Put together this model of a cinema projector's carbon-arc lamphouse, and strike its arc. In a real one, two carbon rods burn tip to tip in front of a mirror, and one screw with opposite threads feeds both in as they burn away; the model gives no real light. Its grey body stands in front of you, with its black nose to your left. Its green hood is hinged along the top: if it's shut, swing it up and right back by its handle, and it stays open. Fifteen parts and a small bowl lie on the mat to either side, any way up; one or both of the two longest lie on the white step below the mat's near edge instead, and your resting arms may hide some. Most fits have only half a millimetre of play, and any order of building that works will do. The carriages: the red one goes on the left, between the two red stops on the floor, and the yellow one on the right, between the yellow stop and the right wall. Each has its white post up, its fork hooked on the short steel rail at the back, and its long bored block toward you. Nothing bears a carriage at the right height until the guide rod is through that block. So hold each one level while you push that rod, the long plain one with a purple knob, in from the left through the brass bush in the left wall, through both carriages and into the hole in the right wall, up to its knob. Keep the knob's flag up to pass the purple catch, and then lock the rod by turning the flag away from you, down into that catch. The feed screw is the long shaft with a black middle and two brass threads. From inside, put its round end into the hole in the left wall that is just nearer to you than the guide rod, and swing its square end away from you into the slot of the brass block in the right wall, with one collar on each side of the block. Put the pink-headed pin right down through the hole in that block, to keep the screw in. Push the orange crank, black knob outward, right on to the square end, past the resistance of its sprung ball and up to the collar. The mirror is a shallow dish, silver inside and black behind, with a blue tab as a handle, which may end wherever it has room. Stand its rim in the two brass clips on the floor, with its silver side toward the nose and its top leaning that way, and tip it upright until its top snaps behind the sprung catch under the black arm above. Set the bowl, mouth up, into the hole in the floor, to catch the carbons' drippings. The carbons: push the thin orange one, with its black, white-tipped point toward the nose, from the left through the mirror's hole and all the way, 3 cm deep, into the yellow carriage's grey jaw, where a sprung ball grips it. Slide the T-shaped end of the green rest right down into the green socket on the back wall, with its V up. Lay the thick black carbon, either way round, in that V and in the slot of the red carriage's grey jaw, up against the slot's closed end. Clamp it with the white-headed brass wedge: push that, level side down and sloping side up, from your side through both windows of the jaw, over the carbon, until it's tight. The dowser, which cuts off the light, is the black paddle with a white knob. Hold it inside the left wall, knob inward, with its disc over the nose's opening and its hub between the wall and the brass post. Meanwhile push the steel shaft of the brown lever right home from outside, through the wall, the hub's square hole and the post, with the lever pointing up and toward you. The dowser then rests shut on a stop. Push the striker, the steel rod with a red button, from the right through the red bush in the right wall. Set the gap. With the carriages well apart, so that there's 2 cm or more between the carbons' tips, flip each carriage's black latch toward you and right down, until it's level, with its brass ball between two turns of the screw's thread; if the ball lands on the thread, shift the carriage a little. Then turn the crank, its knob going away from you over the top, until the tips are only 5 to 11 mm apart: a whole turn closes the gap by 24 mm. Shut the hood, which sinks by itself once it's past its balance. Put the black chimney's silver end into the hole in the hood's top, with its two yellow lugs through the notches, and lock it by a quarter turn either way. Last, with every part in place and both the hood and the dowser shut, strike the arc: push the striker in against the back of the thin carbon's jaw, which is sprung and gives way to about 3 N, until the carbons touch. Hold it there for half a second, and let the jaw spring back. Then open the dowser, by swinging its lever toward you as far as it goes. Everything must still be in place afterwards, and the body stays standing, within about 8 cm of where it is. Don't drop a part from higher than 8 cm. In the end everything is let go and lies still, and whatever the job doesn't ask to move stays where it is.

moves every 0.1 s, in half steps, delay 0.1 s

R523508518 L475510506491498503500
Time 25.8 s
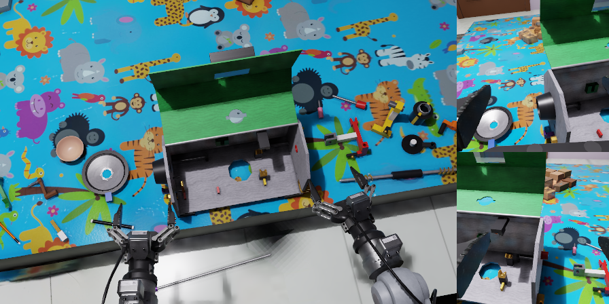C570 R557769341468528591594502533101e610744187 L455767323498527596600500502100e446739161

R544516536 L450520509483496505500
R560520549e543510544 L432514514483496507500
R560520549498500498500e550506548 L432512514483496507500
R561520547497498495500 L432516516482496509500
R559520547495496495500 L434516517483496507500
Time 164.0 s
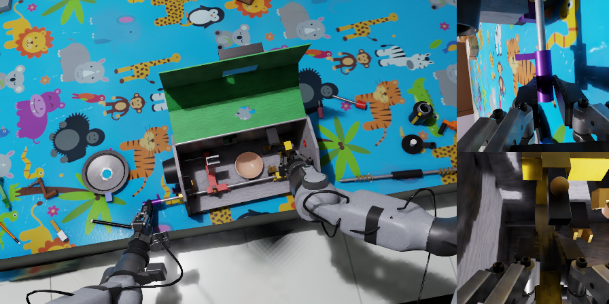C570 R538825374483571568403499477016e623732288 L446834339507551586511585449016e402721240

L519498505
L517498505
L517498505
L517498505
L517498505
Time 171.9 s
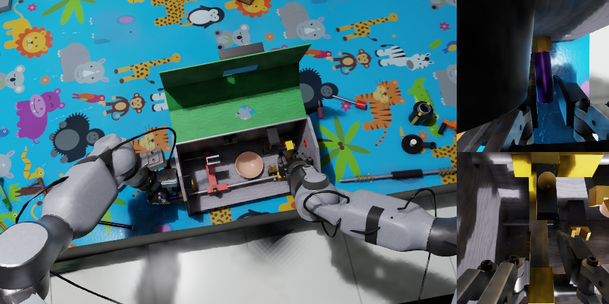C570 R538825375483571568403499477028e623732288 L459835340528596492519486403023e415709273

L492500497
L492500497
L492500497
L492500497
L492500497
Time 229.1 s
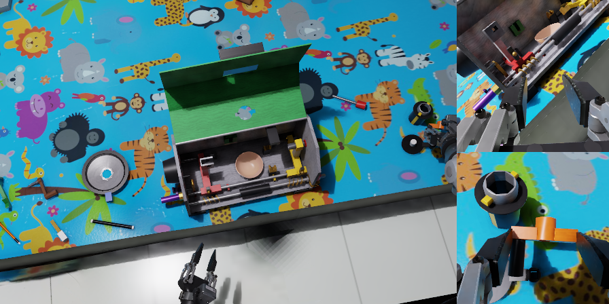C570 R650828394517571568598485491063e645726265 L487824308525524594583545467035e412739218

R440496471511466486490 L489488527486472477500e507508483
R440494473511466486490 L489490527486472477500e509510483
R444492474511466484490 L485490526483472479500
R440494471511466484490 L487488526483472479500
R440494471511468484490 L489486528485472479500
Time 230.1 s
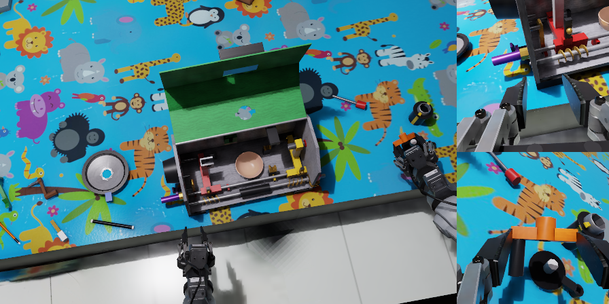C570 R619823382487550585577451541063e652720258 L476823321488553584599505512035e416743217

R448512474511468482490e494516491 L486498546493480484500e521518508
R447514476513470486490 L488510547497488493500e521518510
R451514477513470484490 L489520541
R452518475511470482490 L487530536
R449514479513468484490 L486526542
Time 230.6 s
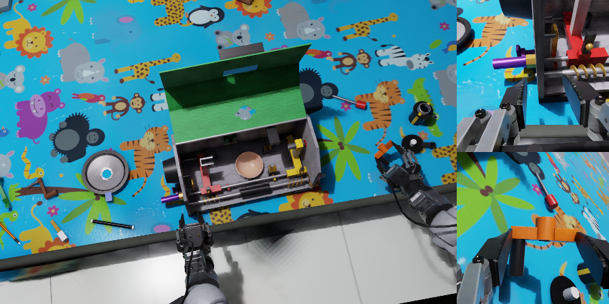C570 R607826375471545585556436553063e650723257 L474825330484557581598499520035e420746220

R449510481513468484490 L489514527
R453514479513470484490 L494504511
R451512481513470484490
R449514481513468484490
R448510483513468484490
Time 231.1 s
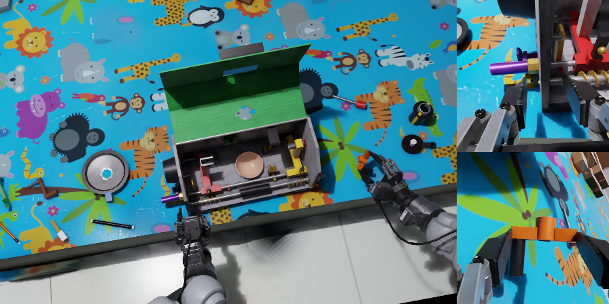C570 R592829369452541578528423557063e648726259 L472828334484556581598499520035e421747222

R450510483513470482490
R471504491508484489490
R475504494507484493490
R469506490510480490490
R469506492508482489490
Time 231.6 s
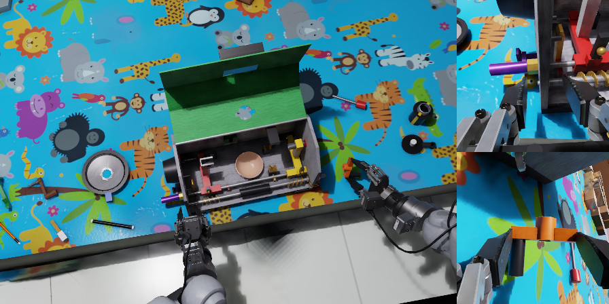C570 R582832364440540569504415553063e645728262 L472828334484556581598499520035e422747223

R480502497505490495490
R486500500505492497490
R485504495505490495490
R482502497505490495490
R484502497503492494490
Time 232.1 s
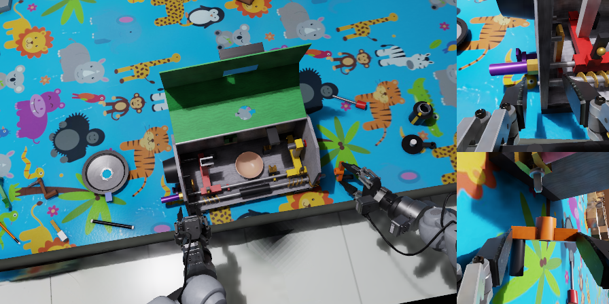C570 R577833362436540565496413550063e644728263 L472828334484556581598499521035e422747223

R486500500503492496490
R484500497505492497490
R484500497505492495490
R490502498503494496490
R495498503
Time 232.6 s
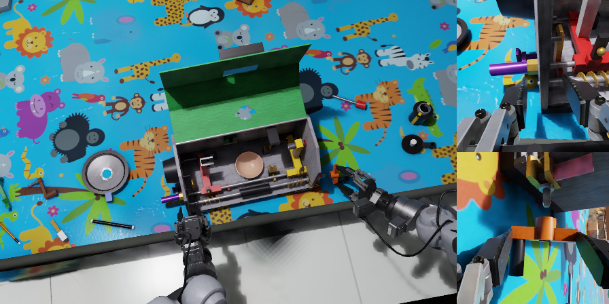C570 R574834361433541561489412547063e644729265 L472828334484556581598499521035e422747223

R499498506
R497498504
R497498504
hold
hold
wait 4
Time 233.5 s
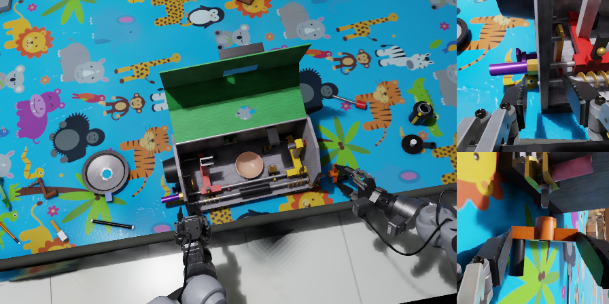C570 R574834361432541561489412546063e643729265 L472828334484556581598499521035e422747223

hold
L500500500500500498465
L500500500500500498465
L498500500500500500478
L502500500500500500493
L502500498500500500493
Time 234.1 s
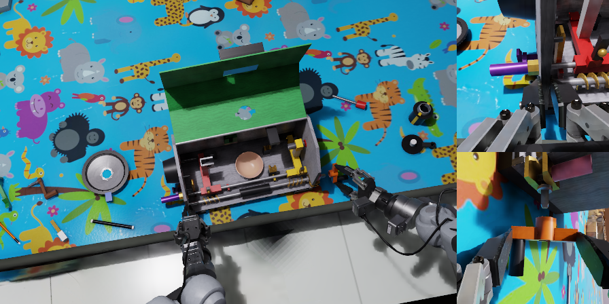C570 R574833361432541561489412546063e644728265 L472828334484556581598498521008e421747223

L502500498500500500492
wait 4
R496500497500504498490
R494500497501506494490
R489498492501504494490
R491496492501506494490
R493498495501506496490
R489498492499504496490
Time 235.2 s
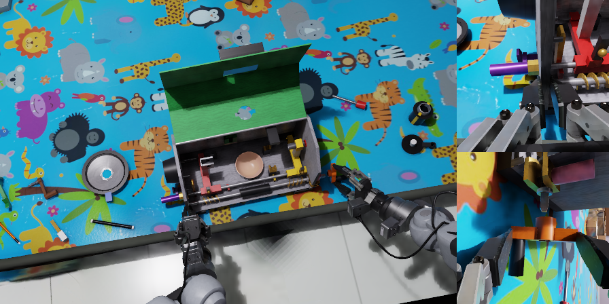C570 R572833361438543565486412546063e645727264 L472828334484556581598498521008e422747223

R493500495
R491498494
R495500495
R493500495
R491500496
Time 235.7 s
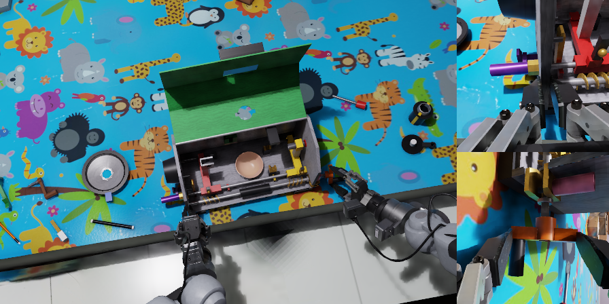C570 R570833360439545566485413546063e645727263 L472828334484556581598498521008e422747223

R491500496
R489500496
R485500495
R483500495
R500500500500500500490
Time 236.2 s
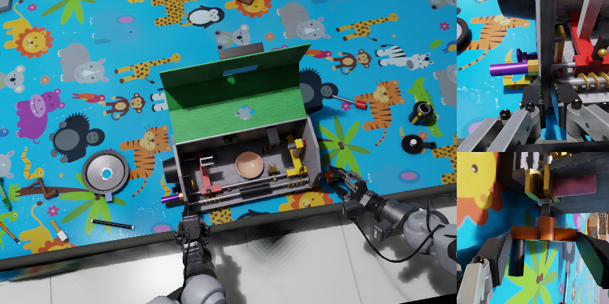C570 R570833360440545566485412546063e646727263 L472828334484556581598498521008e422747223

hold
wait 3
R496500497
R492498497
R489498494
R487498492
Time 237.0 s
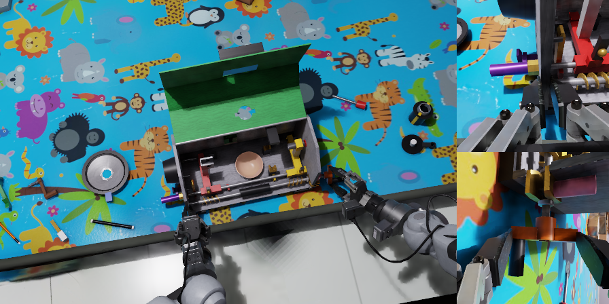C570 R570833360440545566485412546063e646727263 L472828334484556581598498521008e422747223

R486496489
R489498492
R485498493
R481500495
R480500497
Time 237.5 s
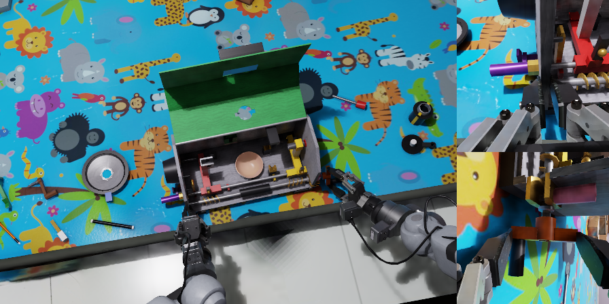C570 R568833359441545567484412546063e646727263 L472828334484556581598498521008e422747223

R483500495
R485498493
R485498493
R485498493
R485498493
R485498493
R487498494
R500500500500500500490
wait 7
R496500497
R493498495499498504490
R491498494
R489498494
R487498494
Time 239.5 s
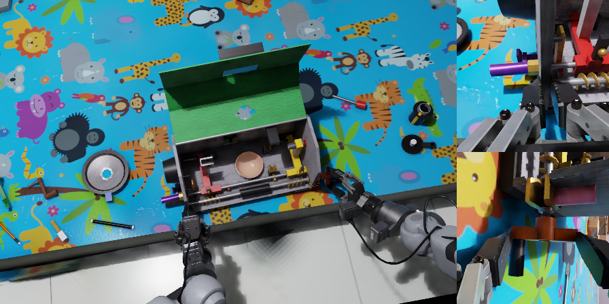C570 R568833359440545566485412546063e645727263 L472828334484556581598498521008e422747223

R483498491
R482496489
R480496486
R482496487
R482496489
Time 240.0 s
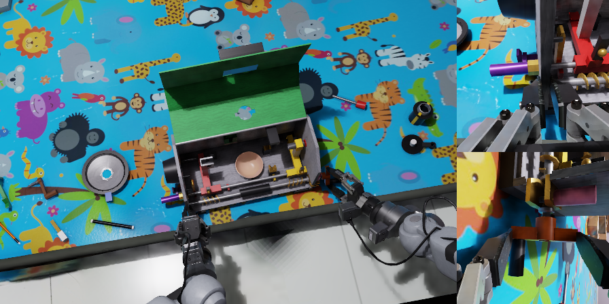C570 R568833359442545567485412546063e646727262 L472828334484556581598498521008e422747223

R479498492
R477500494
R477500492
R479498490
R480496488
R482496489
R500500500500500500490
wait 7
R494498497500498502490
R492498497499496504490
R489498494
R485500495
R483498495
R481498493
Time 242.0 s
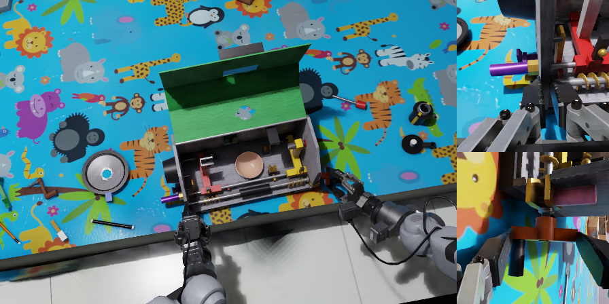C570 R568833359441545567485412546063e645727262 L472828334483556581598498521008e422747223

R479496490
R478494486
R478494486
R478494486
R478496488
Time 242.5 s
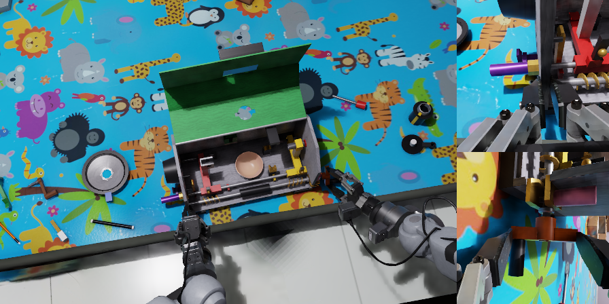C570 R568833359442545567484412546063e646727262 L472828334483556581598498521008e422747223

R477496490
R477496490
R475498492
R475498494
R475498492
R500500500500500500490
hold
R498500500
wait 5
R496500497500498502490
R493500495499496506490
R489500494
R485502493
R481502493
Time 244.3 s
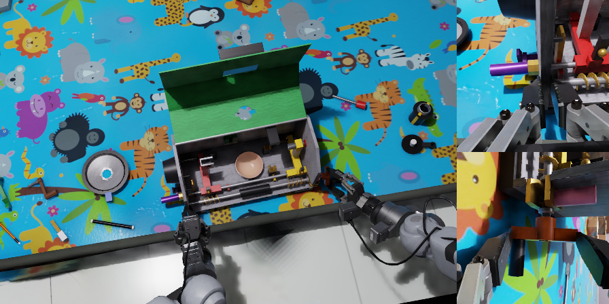C570 R568833359440544567486412546063e645727262 L472828334483556581598498521008e422747223

R479500490
R478498488
R476496484
R479496482
R479496482
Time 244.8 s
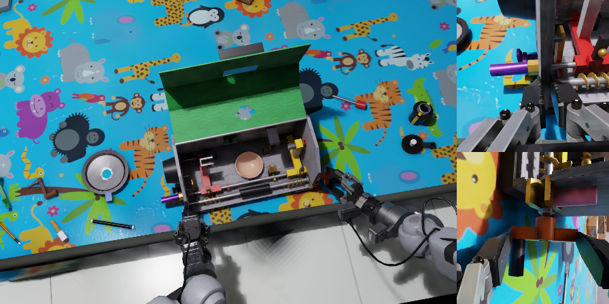C570 R568833359441545568485412545063e645727262 L472828334483556581598498521008e422747223

R478498486
R478500488
R478500488
R475500490
R475500490
R478498488
R500500500500500500490
hold
R498500500
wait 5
R500500500
R502500502498496502490
hold
R500500502
R498500502
